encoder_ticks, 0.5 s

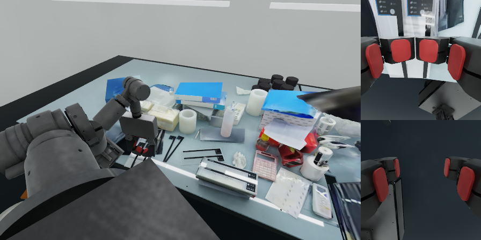R joints 92 -73 59 110 10 -94 -146, 368 -414 -127, 17 0 -99, 1 -100 0, 106. L joints -94 -55 73 -111 -37 121 -34, 364 672 7, 1 0 -100, 55 -84 0, 0. Torso joints 577. Base. Head 50 39. Camera 116 47 768, 50 61 -61, 78 -63 0
3089,1217,2714,3305,2164,979,387,106,976,1423,2874,790,1623,3421,1662,0,577,0,0,2048,2622,2487

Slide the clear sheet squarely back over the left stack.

3089,1217,2714,3305,2164,979,387,106,974,1424,2878,797,1623,3414,1665,0,577,0,0,2048,2621,2487
